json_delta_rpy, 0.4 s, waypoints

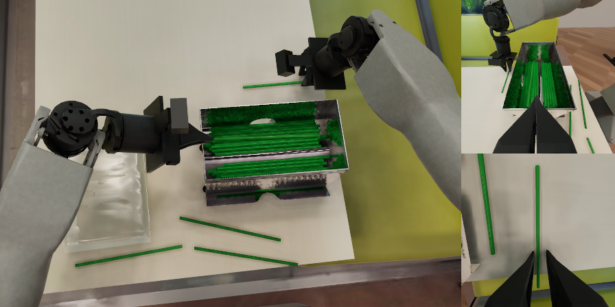R 683 -143 15, 12 26 -96, 99 1 13, 20. L 519 80 171, 0 -88 -47, -100 1 -2, 0. Camera 305 96 844, 27 -8 -96, -10 -99 5

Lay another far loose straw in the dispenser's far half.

{"right": {"rotation": {"roll": 0.3, "pitch": 0.3, "yaw": 0.0}}, "left": {"position": {"x": -0.6, "y": 0.3, "z": -12.0}, "rotation": {"roll": 1.5, "pitch": 1.2, "yaw": 1.1}}}
